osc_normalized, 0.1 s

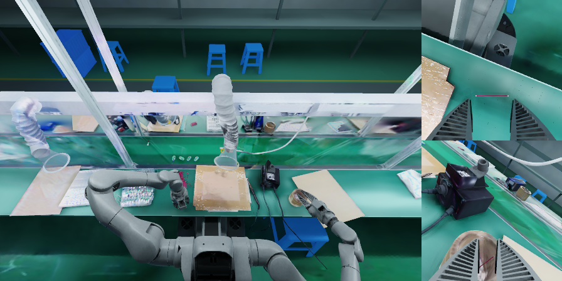R 374 -572 92, 85 24 -47, 46 -77 44, 27. L 330 194 28, 0 1 -100, -37 93 0, 64. Camera -111 11 1214, 64 0 -77, 0 -100 0

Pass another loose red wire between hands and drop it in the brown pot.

[0.000, 0.000, 0.000, 0.000, 0.000, 0.000, 0.50, -0.011, -0.006, -0.008, 0.000, 0.000, 0.000, -0.09]
